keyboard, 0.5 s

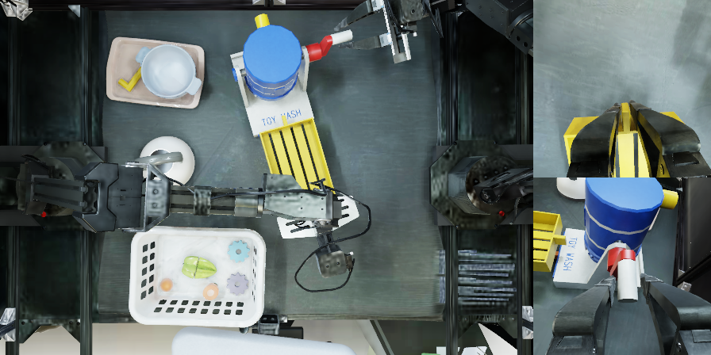R 148 678 270, -87 47 -16, -28 -20 94, 23. L 108 794 -80, 6 97 -22, -96 0 -28, 8. Camera 870, 1 100 1, 100 -1 0

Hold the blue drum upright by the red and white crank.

R> a1 x23 L> x8
